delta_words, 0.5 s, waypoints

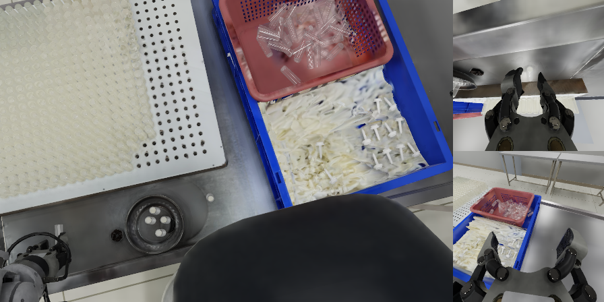R 428 685 263, -54 25 80, 83 -1 56, 121. L -356 906 -37, -4 94 34, -100 -1 -9, 28. Camera 936, 0 98 18, 100 0 0

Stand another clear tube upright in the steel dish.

L down 16 tipaway 0 close 1
